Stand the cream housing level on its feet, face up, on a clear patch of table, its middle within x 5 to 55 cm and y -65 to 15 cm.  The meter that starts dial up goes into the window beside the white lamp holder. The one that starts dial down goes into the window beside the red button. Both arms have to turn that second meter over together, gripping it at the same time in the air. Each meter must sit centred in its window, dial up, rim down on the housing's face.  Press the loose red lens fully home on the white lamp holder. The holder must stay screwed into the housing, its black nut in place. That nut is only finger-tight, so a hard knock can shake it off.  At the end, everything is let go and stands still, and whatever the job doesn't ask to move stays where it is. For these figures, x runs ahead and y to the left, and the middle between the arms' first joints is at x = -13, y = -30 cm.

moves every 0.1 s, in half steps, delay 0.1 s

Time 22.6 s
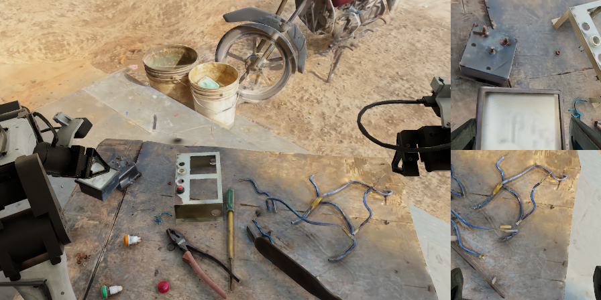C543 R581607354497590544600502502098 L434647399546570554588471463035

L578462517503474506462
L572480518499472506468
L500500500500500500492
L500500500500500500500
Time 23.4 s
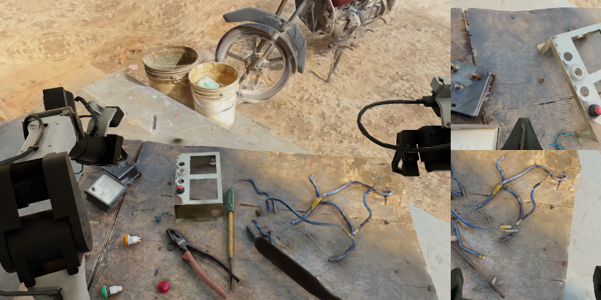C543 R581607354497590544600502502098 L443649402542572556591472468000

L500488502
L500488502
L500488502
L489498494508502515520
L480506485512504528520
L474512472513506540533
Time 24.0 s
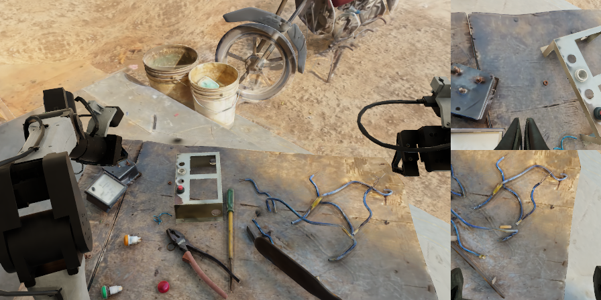C543 R581607354497590544600502502098 L442652402539572557592477467018

L470500472516506547521
L467492473520508549530
L465494473517508551522
L468500471516508549530
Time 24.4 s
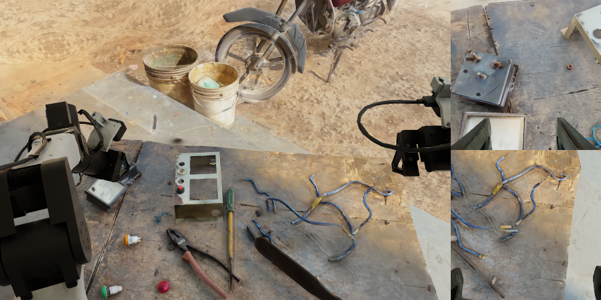C543 R581607354497590544600502502098 L438655398524574563593501463057

L471502474512506544521
L475498476509506538510
L482490485506504527500
L485486488507504523522
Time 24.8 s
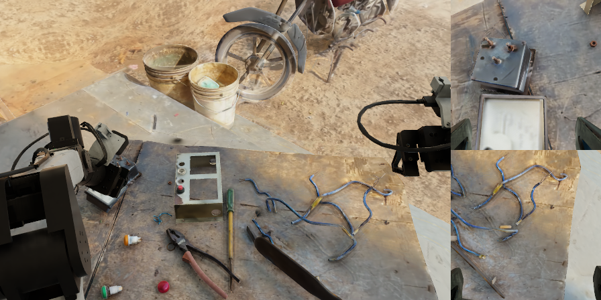C543 R581607354497590544600502502098 L434659395513575565590519461076

L485484490509502521522
L486486486509504523511
L486488486509504523500
L486488486509504523500
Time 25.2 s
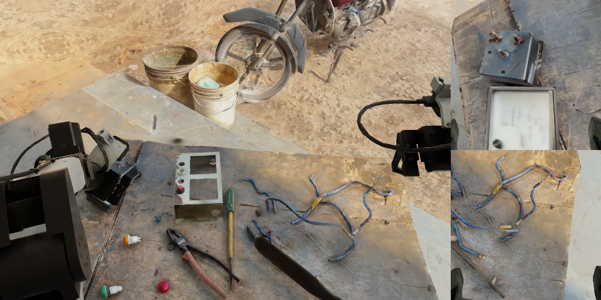C543 R581607354497590544600502502098 L432661394507573568587528460096

L489484490506502517500
L493482493505500511500
L494478497505500507500
L499478496503500506500
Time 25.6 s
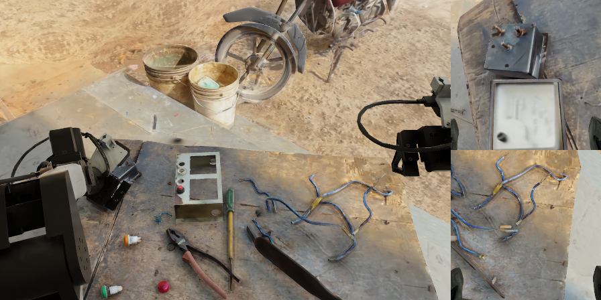C543 R581607354497590544600502502098 L431662393504573569585533460096

L499478496503500505500
L498476498503500505500
L498482498
L498492498
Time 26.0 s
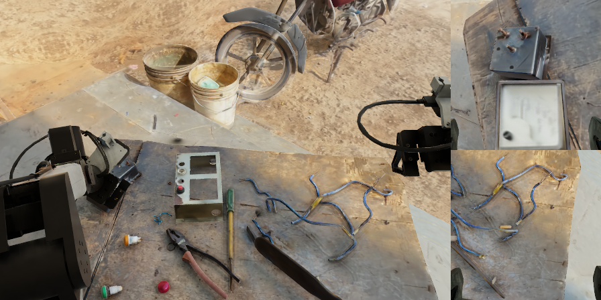C543 R581607354497590544600502502098 L431659393502571570585536461096

hold
hold
hold
hold
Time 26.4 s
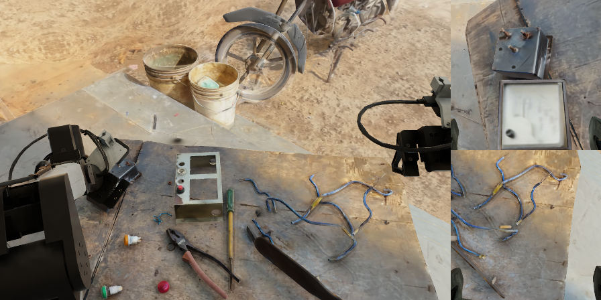C543 R581607354497590544600502502098 L431659392502572570585536461096

hold
L492510511506500501500
L485520524510500501500
L484536528508500501500
L489560521500500498500
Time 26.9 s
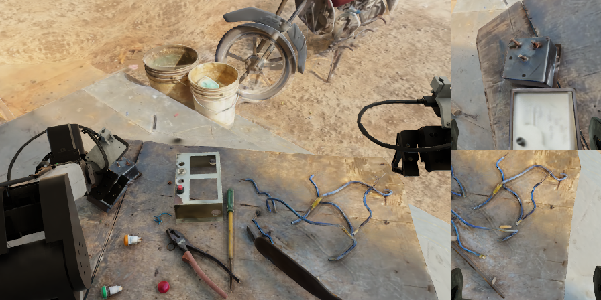C543 R581607354497590544600502502098 L430656396500566575583541464096

L494568511495502495500
L498564502493502495500
L500556498493502495500
L500554498491502495500
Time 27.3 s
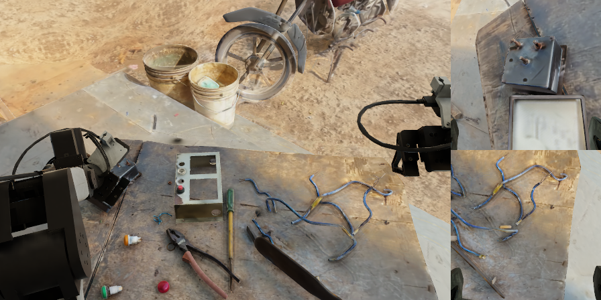C543 R581607354497590544600502502098 L429662398500566575583541463096

L501556496491502493500
L500552498491502493500
L501550496491500493500
L501550496491500493500
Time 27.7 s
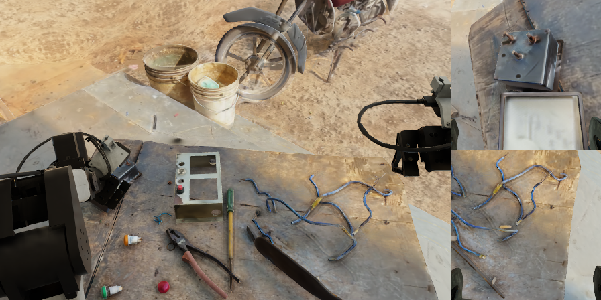C543 R581607354497590544600502502098 L429665398501568573584540462096

L501546496493500495500
L501542496493502495500
L500538498495502495500
L500538498495500495500
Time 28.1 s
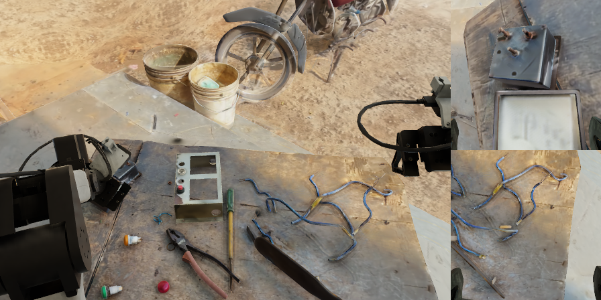C543 R581607354497590544600502502098 L429666397501569573584539462096

L500536498495500495500
L501536496495500495500
L501530496495502495500
L500518498
L500504500
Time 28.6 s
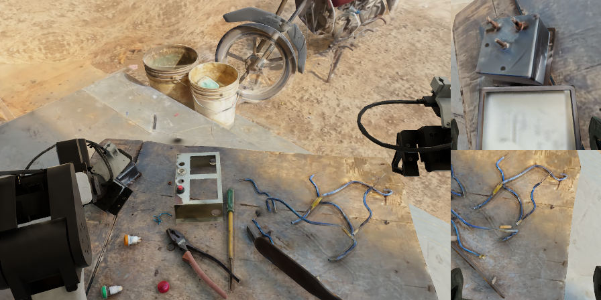C543 R581607354497590544600502502098 L430671397503571571584536460096

hold
L496498501
hold
hold
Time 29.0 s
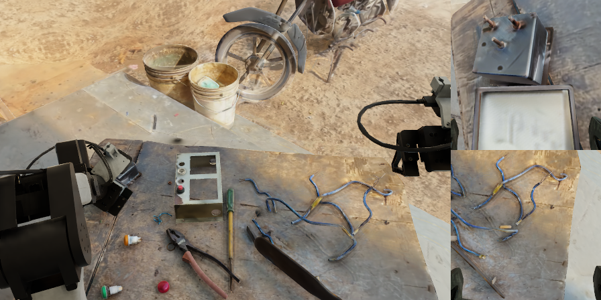C543 R581607354497590544600502502098 L430671397503571571584536460096

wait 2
L500504500
L500510500498500500500
L500512498
L500510498
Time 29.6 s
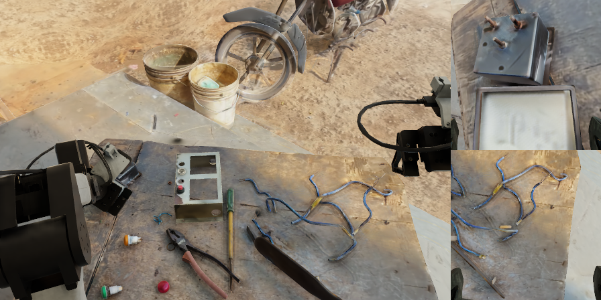C543 R581607354497590544600502502098 L429672397503571571584536460096

hold
hold
hold
L500500498498500500460
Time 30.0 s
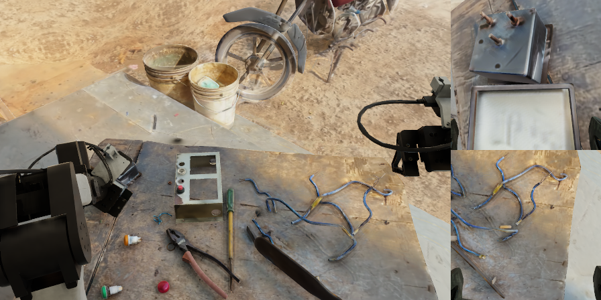C543 R581607354497590544600502502098 L429672397504571570584536460096

L500500498498498500460
L500500500500500500460
L500500500500498500460
L500500500498498500460
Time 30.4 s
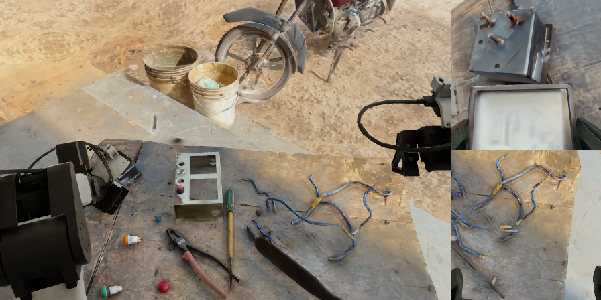C543 R581607354497590544600502502098 L429672397504571570584536460076

L500500498500498500460
L500478502504498501490
L497458504508498503490
L497438508514498504490
L497420510517498506490
L497422510517498506490
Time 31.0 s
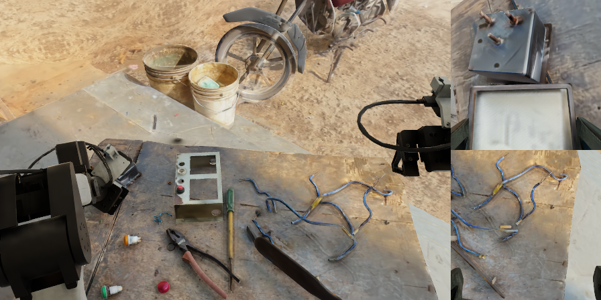C543 R581607354497590544600502502098 L429671397504571571584536460076

L497430510515498506490
L497446508512498504490
L497454506510498503490
L497452508512498504490
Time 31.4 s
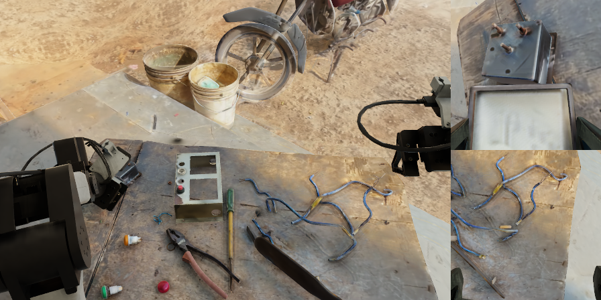C543 R581607354497590544600502502098 L429668397503569572584537461076

L497452508512498504490
L497456508510500503490
L497470506508500503490
L497486506
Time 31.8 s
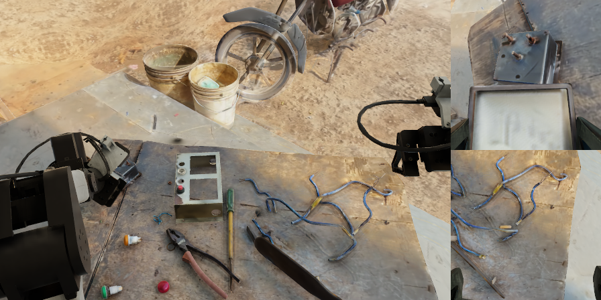C543 R581607354497590544600502502098 L429663398502566575584540462076

L499494504
L499496504
L499496504
L499496504
hold
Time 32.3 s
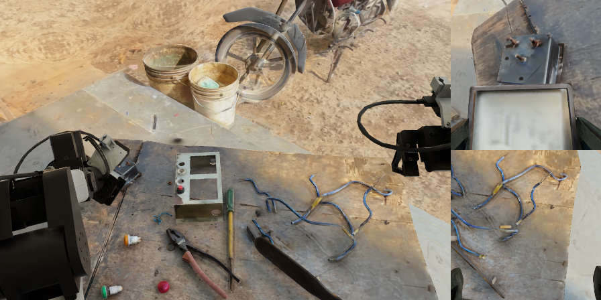C543 R581607354497590544600502502098 L429663398502566575584540463076

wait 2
L506452501
L514406500
L533372511505496497490
L549356523509492493490
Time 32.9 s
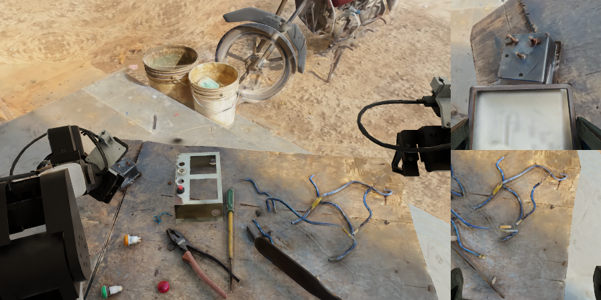C543 R581607354497590544600502502098 L430653397501568573584539463076

L573408530506488487490
L579466529501482480490
L579508527495478477490
L550520515493480481490
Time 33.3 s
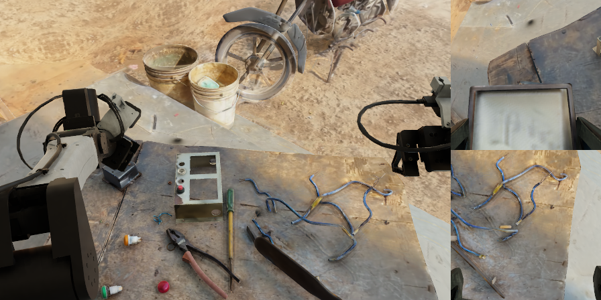C543 R581607354497590544600502502098 L444639402503564577588535468076

L548524521493478481490
L555532526491478481490
L568538531489476478490
L553542523488482482490
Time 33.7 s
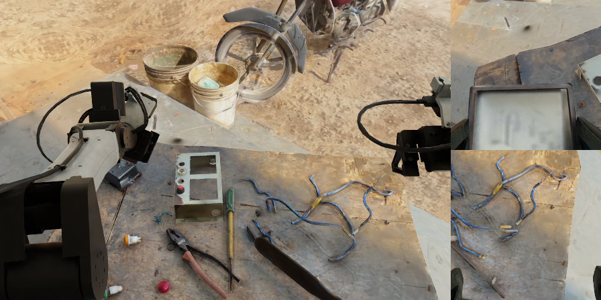C543 R581607354497590544600502502098 L454637406502563577593527475076

L551540523489480480490
L555538526489478480490
L564538533491474479490
L555540524490482485490
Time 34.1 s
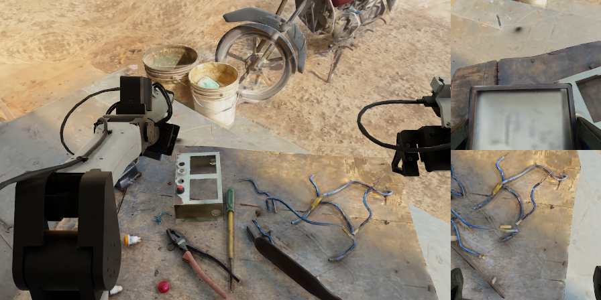C543 R581607354497590544600502502098 L465638410503564577597517482076

L556542522490480483490
L557540526488478482490
L564540533489474480490
L553540523490480485490
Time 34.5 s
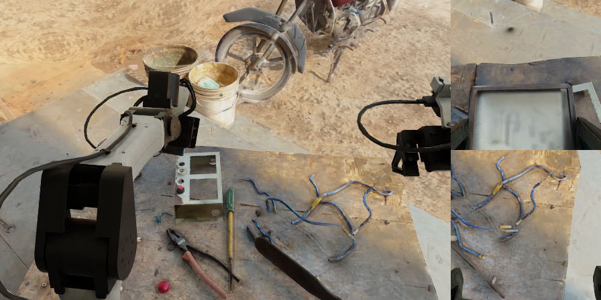C543 R581607354497590544600502502098 L476639415503565576599507490076

L548548521492482487490
L542554520491482489490
L539556522489482488490
L542558516489484490490
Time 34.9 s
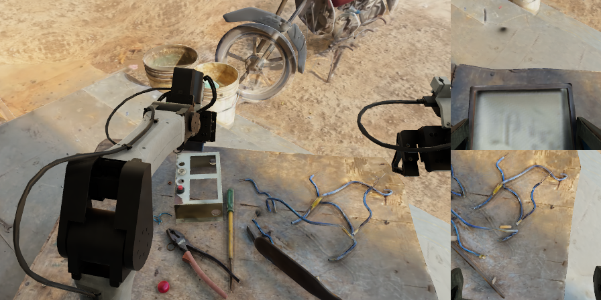C543 R581607354497590544600502502098 L485640418503565576600500496076

L527550510491488493490
L511552506492490497490
L501556504492492501490
L501562504492494503490
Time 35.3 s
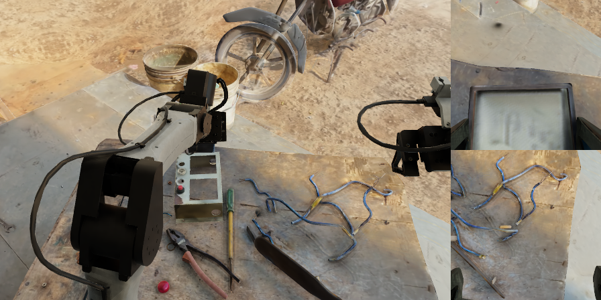C543 R581607354497590544600502502098 L488642419503565576600495501076

L502570502490496503490
L504574499488498502490
L505578495487498504490
L503584492485498504490
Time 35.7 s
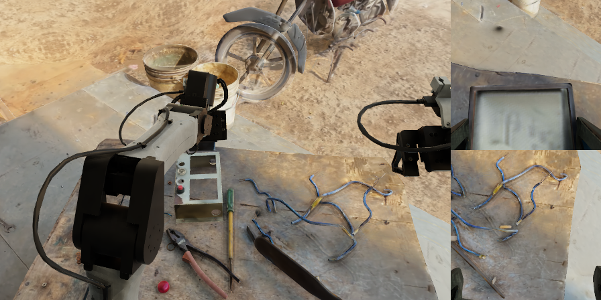C543 R581607354497590544600502502098 L488642421503563578600494502076

L503586490485498506490
L501582490483498506490
L502578488483498506490
L499572490485498506490
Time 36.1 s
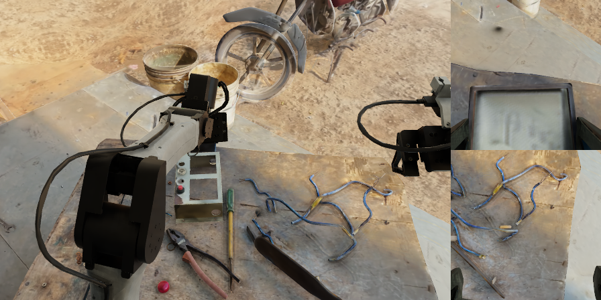C543 R581607354497590544600502502098 L489644421503563578600494502076

L500570488485498506490
L500570488485500506490
L501560490487500504490
L501538494492500503490
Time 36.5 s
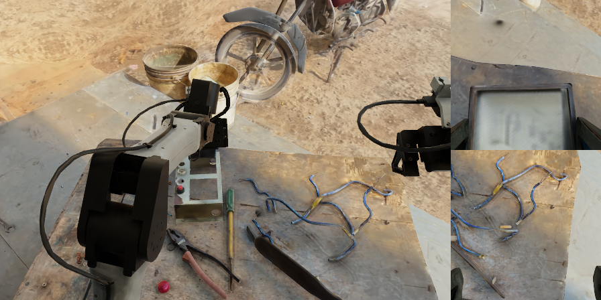C543 R581607354497590544600502502098 L489652420501567574600496502076

L500510498
hold
L498496500
L500496500
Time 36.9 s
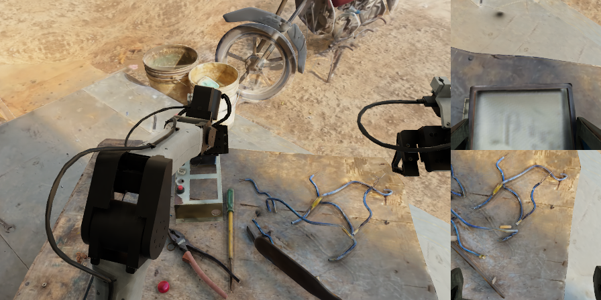C543 R581607354497590544600502502098 L489653420501568573600496503076

L500496500
L500496500
L500496500
L500496500
L500496500
L500496500
L500496500
L498504498498500500490
L499510496496500501490
L499518496494500501490
L499522496494500501490
L500526498
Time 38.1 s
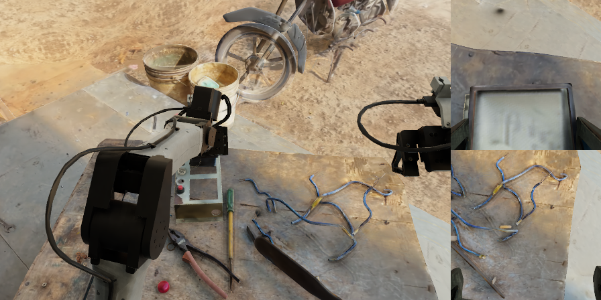C543 R581607354497590544600502502098 L489654419500570572600497503076

L500532498494500501490
L500538498492500501490
L500542498492500501490
L500538498492500501490
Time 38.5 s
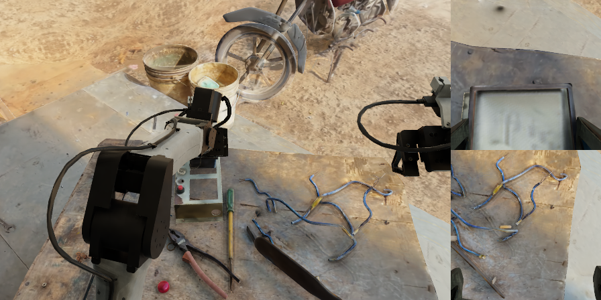C543 R581607354497590544600502502098 L489657419500571570600497503076

L500534498494500501490
L498534498494500501490
L500532498494500501490
L500530498
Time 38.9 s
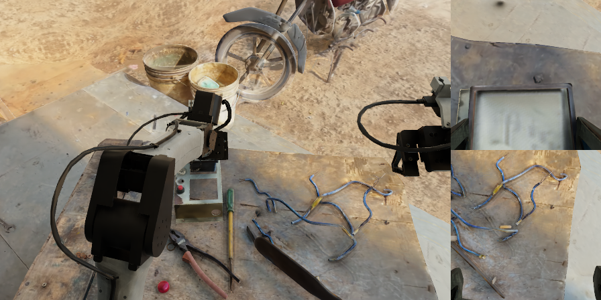C543 R581607354497590544600502502098 L489659419500572569600498503076

L500526498
L500522500
L500520500
L500520498
L500518500
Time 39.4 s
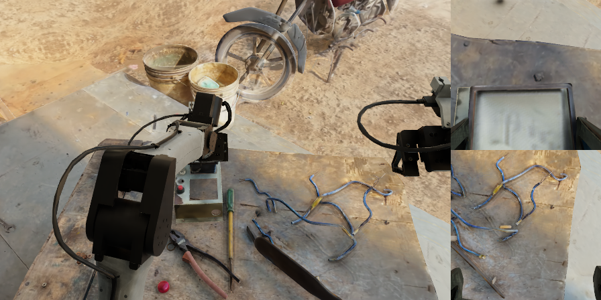C543 R581607354497590544600502502098 L489660418499573569600498503076

L500516500
L500510500
hold
hold
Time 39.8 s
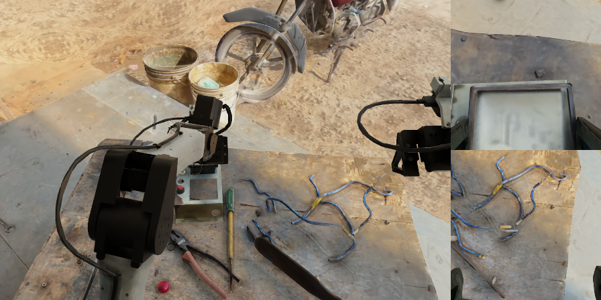C543 R581607354497590544600502502098 L489662418499574568600499503076

hold
L500510502
L500518502498500500490
L500520502
L500524502
L500520502
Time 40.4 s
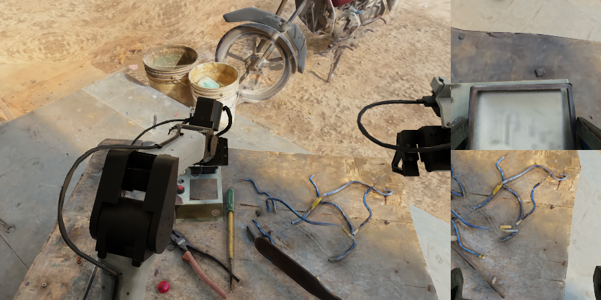C543 R581607354497590544600502502098 L489665418499575567600499503076

L499518504
L500520502498500500490
L498524500
L498520500
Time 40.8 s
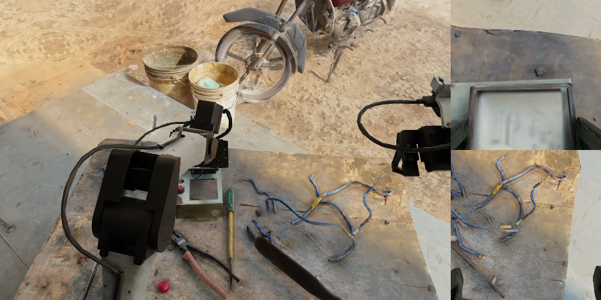C543 R581607354497590544600502502098 L489668419499575566600499503076

L498512502
L498506502
L498504500
hold
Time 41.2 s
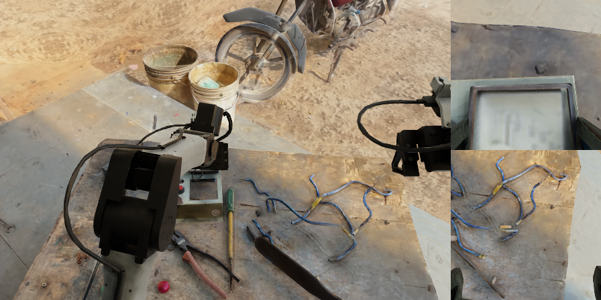C543 R581607354497590544600502502098 L489669419499575566600499503076

hold
hold
hold
hold
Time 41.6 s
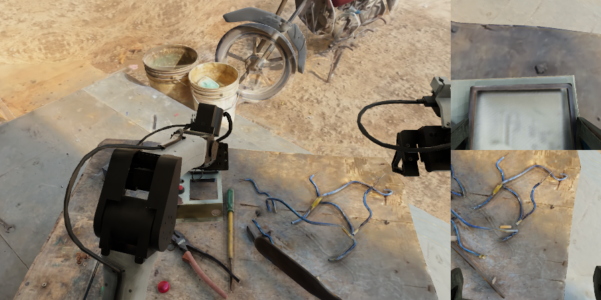C543 R581607354497590544600502502098 L489669419499575566600499503076

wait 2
L502500500500500500514
L502500500500500500511
L500500500500500500509
hold
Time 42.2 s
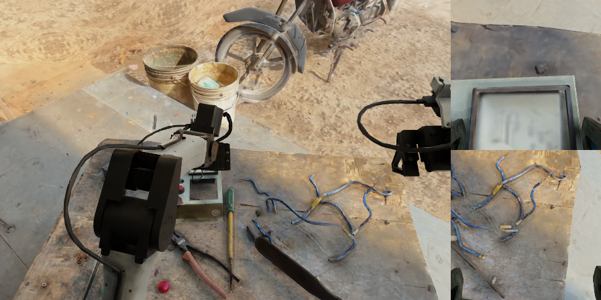C543 R581607354497590544600502502098 L489669419499575567600499503086

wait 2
L502468502504500499500
L501438504510500497500
L477414507517506496500
L455390508523512495500
L431396503523522495500
